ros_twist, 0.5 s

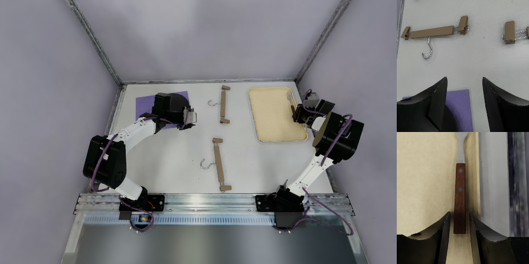R 462 -497 23, 82 2 -57, 1 -100 -2, 26. L 362 70 142, 25 -86 -45, -90 -4 -42, 49. Camera -109 21 864, 49 3 -87, 1 -100 -3

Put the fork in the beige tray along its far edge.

right_twist: {linear: {x: -0.024, y: 0.020, z: 0.139}, angular: {x: 0.00, y: 0.01, z: -0.02}}
right_gripper: {position: 0.045}
left_twist: {linear: {x: 0.000, y: 0.000, z: 0.000}, angular: {x: 0.00, y: 0.00, z: 0.00}}
left_gripper: {position: 0.050}
